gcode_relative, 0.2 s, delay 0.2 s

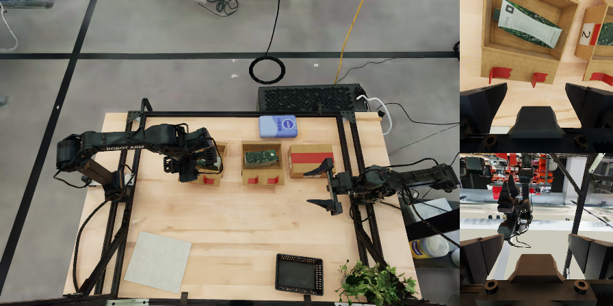R -20 -216 195, -6 100 1, -100 -6 -5, 80. L 64 151 155, 2 -25 -97, 11 -96 25, 80. Camera -290 16 1059, 41 2 -91, 1 -100 -2

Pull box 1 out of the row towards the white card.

T2 G91 G1 X10.8 Y-4.0 Z-25.1 A4.0 B0.7 C-3.7 S79.8
